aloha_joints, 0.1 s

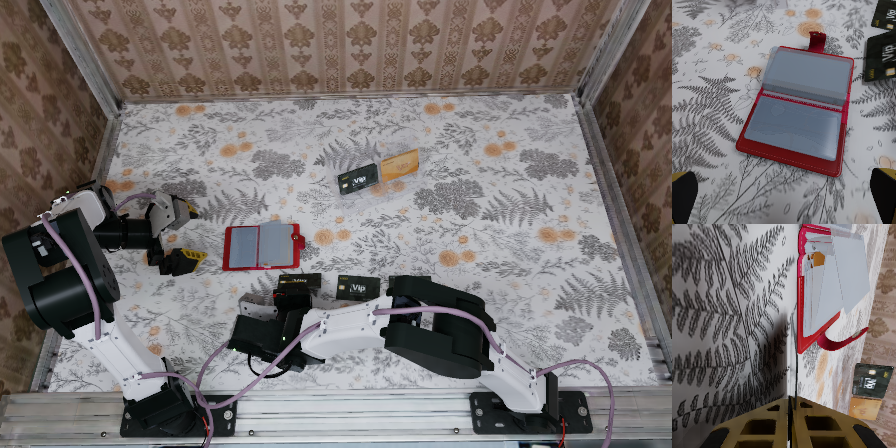R joints 78 127 81 -23 56 -24, 225 104 32, 85 2 -53, 53 1 85, 1. L joints 25 106 64 -57 56 101, 320 301 84, 26 -79 -55, -95 -31 -1, 93. Camera -162 -1 947, 50 3 -86, 0 -100 -3
[0.428, 1.846, 1.124, -1.003, 0.980, 1.770, 0.99, 1.365, 2.210, 1.406, -0.409, 0.970, -0.414, 0.01]

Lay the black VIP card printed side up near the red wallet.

[0.428, 1.846, 1.124, -1.003, 0.979, 1.770, 1.00, 1.371, 2.230, 1.424, -0.435, 1.017, -0.382, 0.00]
